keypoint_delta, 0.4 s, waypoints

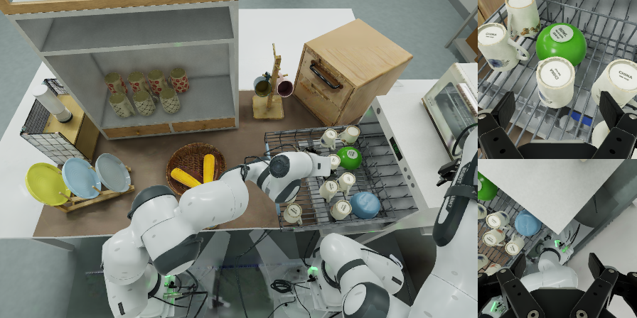R 592 659 254, 0 100 -1, 72 -1 -70, 88. L 350 890 479, 67 64 38, 49 1 -87, 88. Camera 1090, 0 87 49, 100 0 0

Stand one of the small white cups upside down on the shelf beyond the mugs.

R500500500497500503504500497 L539540526494501511506501490
